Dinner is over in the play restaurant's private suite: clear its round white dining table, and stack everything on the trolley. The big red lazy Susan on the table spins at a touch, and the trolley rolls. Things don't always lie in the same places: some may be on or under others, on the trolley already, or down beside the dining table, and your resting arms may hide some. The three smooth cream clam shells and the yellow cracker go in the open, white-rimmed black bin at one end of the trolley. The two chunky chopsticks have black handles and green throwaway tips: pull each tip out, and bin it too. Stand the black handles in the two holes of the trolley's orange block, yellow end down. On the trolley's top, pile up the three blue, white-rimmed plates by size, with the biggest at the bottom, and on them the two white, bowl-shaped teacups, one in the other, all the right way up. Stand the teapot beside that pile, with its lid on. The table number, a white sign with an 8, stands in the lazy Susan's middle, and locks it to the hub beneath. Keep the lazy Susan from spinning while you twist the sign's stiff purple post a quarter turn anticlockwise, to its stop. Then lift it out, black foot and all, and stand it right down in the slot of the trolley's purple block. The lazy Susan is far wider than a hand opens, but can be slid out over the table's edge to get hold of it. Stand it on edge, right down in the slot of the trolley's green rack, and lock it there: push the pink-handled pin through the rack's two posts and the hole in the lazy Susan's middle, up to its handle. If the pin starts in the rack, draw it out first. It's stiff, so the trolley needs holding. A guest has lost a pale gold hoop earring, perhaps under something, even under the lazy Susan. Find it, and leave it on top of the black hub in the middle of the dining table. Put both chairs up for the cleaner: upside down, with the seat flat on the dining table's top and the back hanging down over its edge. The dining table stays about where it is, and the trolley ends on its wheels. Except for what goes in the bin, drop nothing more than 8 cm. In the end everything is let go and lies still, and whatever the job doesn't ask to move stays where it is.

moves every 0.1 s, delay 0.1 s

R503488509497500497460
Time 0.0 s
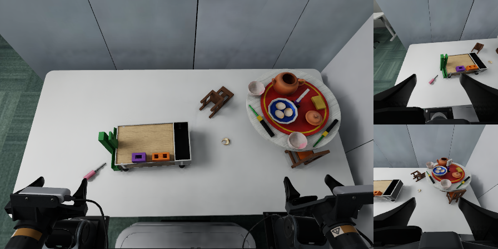C566 R574649279496552585600497506100 L427647278501555584600504496100

R506476517494500495460
R513462534490500492461
R518454547489499491480
R525458560489498491492
R531465566490498492500
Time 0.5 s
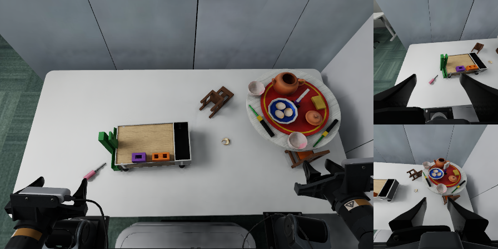C566 R578639289501564577599491507047 L427647278501555584600504496100

R538477569490498493500
R540486570491497495500
R541499569490496497500
R542509568490496498500
R538523565489495501500
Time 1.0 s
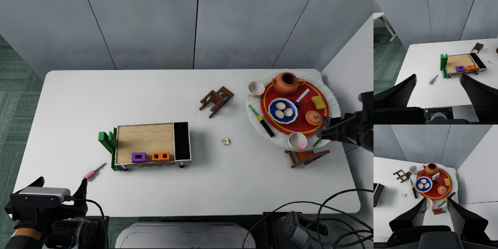C566 R593633316503577564598486512047 L427647278501555584600504496100

R535533563489495502500
R530543558489495503500
R528547555489495503500
R523545545491495503500
R519541537493496503500
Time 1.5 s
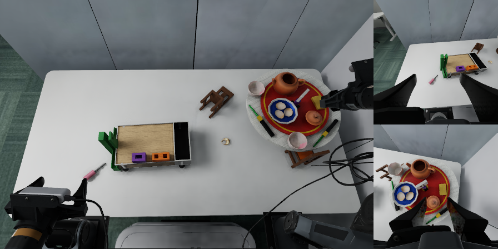C566 R606651340495588547597494521047 L427647278501555584600504496100

R514531527496497503500
R511523521497498502500
R508512514
R505504508
R503499505
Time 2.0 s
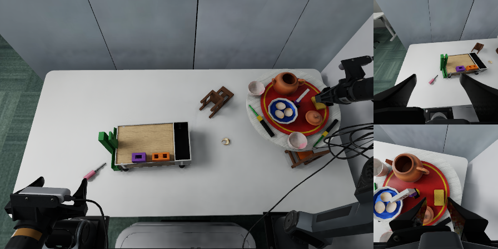C566 R610663348491591539597499525047 L427647278501555584600505496100

R503498504
R503498504
R503498504
R502498503
R501499502
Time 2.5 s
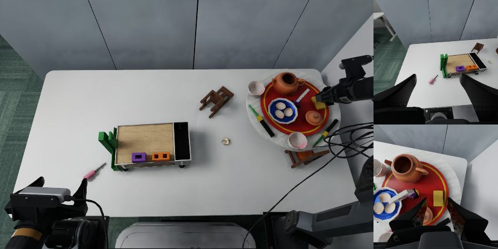C566 R611663349491591540597499525047 L427647278501555584600505496100

hold
hold
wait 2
R501509502501501500500
R503517505501502500500
R502518504
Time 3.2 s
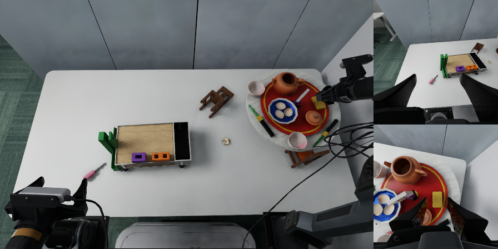C566 R611663350491590542597498525047 L427647278501555584600505496100

R500516501
R499517498
R499520498
R499521498
R499519498
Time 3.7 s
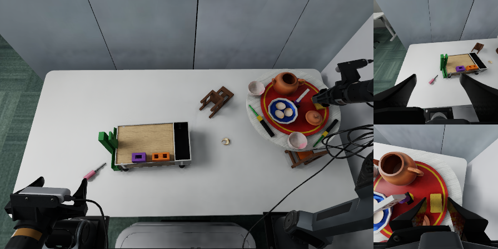C566 R612670351492590542597498524047 L427647278501555584600505496100

R499514498
R498510497
R498507497
R498505497
R498504497
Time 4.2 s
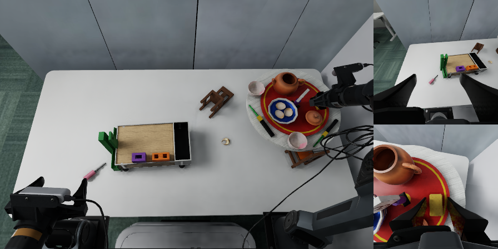C566 R612673351492590543597498524047 L427647278501555584600505496100

R498504497
R498504497
R499504497
R499502498499500501495
R499501499500500500495
R500500500500500500492
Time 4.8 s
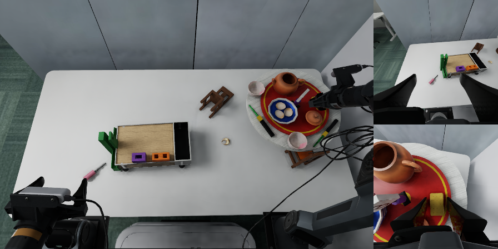C566 R611674350491590542597498524043 L427647278501555584600505496100

R500500500500500500492
R500499500500500500492
R500499500500500500492
R500500500500500500492
R500499500500500500492
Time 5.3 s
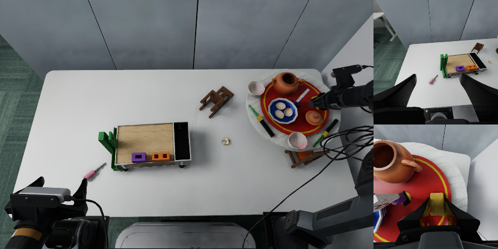C566 R611674350491591542597499524030 L427647278501555584600505496100

R500499500500500500492
R500499500500500500495
R500500500500500500506
hold
hold
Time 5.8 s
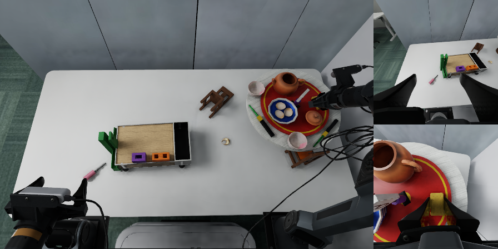C566 R611674350491591542597499524030 L427647278501555584600505496100

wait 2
R499483501
R498466501
R486451515504500499500
R474443529507501496500
R459443539511501496500
R450444541512502497500
